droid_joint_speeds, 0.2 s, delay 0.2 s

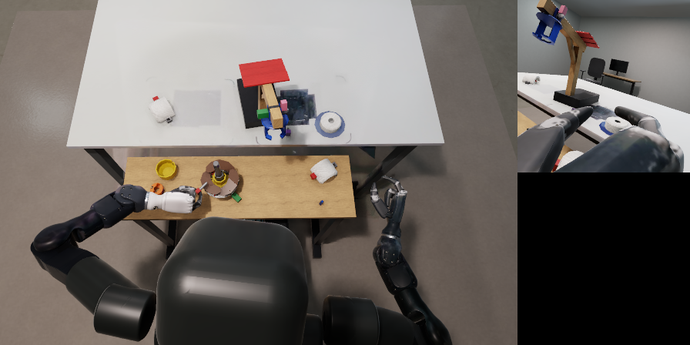R joints 8 -49 20 -10 32 -21 -39, 381 -377 145, 78 61 15, 58 -79 22, 22, tips -1 91 168, 6 136 173, -6 102 117, -26 105 118, -44 107 116. L joints -32 57 -63 3 120 6 50, 369 172 10, 69 -53 -50, -60 -80 1, 13, tips -6 86 180, -5 125 182, 9 98 122, 27 101 123, 45 104 119. Camera 12 -37 1085, 37 1 -93, 4 -100 0

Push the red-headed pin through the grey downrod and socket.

[0.00, 0.00, 0.00, 0.00, 0.00, 0.00, 0.00, 0.71, 0.000, 0.000, 0.000, 0.000, 0.000, 0.000, 0.000, 0.000, 0.000, 0.000, 0.000, 0.000, 0.000, 0.000, 0.000, -0.07, -0.07, -0.01, 0.05, -0.01, -0.05, -0.01, 1.00, 0.000, 0.000, 0.000, 0.000, 0.000, 0.000, 0.000, 0.000, 0.000, 0.000, 0.000, 0.000, 0.000, 0.000, 0.000]
